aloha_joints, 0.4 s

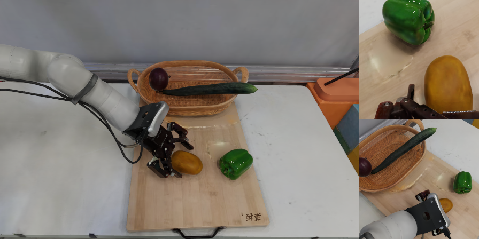R joints -136 -44 322 -117 135 31 127, 444 -81 50, 12 -68 -72, -98 2 -18, 88. Camera 97 -188 629, 63 24 -74, 36 -93 1
[-2.375, -0.772, 5.612, -2.037, 2.352, 0.539, 2.222, 0.95]

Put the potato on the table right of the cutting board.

[-2.388, -0.771, 5.620, -2.031, 2.358, 0.546, 2.206, 0.19]
